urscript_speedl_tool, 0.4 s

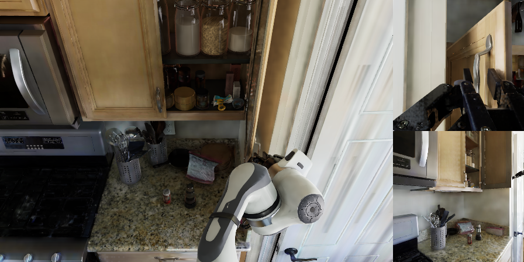R 208 687 690, -12 42 90, -99 0 -13, 26. Camera 1290, 0 64 77, 100 0 0

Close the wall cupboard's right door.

speedl(in_tool([-0.004, 0.000, 0.016, 0.00, 0.01, 0.02]), a=5)
rq_move(180)
